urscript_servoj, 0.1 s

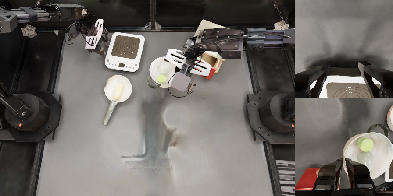R joints -18 4 19 -2 59 -87, 134 -99 113, 5 15 -99, 34 93 16, 4. L joints 55 15 21 -12 49 -108, 304 207 23, -3 -20 -98, 99 -13 -1, 51. Camera -202 1 766, 35 3 -94, 1 -100 -3
servoj([-0.3222, 0.0625, 0.3293, -0.0416, 1.0231, -1.5261]) # right
rq_move(233) # right
servoj([0.9568, 0.2699, 0.3734, -0.2157, 0.8637, -1.8849]) # left
rq_move(5) # left

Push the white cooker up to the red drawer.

servoj([-0.2738, -0.0038, 0.4524, -0.0610, 0.9946, -1.4114]) # right
rq_move(255) # right
servoj([0.9097, 0.3295, 0.2609, -0.2165, 0.9146, -1.8244]) # left
rq_move(2) # left
